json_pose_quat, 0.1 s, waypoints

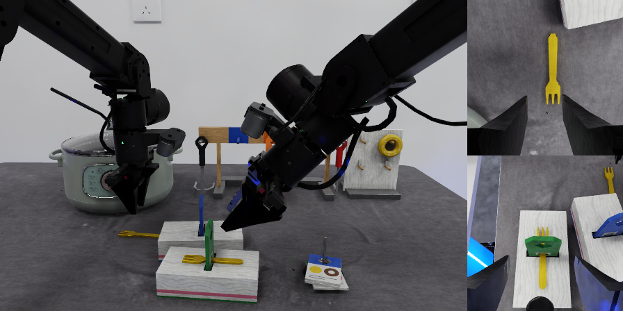R 213 -1 112, 5 69 -72, 100 -9 -1, 59. L 370 183 61, 3 0 -100, -99 13 -3, 30. Camera -224 -15 309, 97 3 -25, 3 -100 0
{"right": {"position": [0.213, -0.001, 0.112], "rotation": [0.255, -0.684, -0.626, -0.273], "gripper": 0.059}, "left": {"position": [0.370, 0.183, 0.061], "rotation": [0.013, -0.660, 0.751, -0.011], "gripper": 0.030}}

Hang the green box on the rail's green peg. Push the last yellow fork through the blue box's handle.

{"right": {"position": [0.212, -0.001, 0.112], "rotation": [0.255, -0.682, -0.628, -0.275], "gripper": 0.058}, "left": {"position": [0.362, 0.184, 0.059], "rotation": [-0.001, -0.664, 0.748, -0.001]}}
